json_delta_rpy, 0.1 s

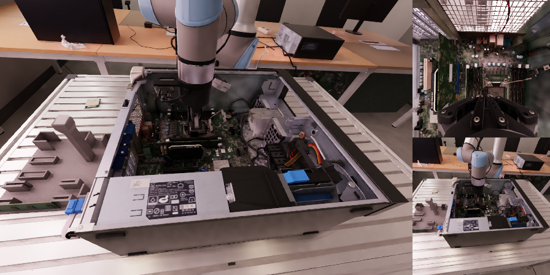R 351 -48 42, 0 0 -100, -100 -1 0, 1. Camera 689 -77 389, -67 13 -73, 12 99 7

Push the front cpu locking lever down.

{"arm": {"grip": 0.00}}
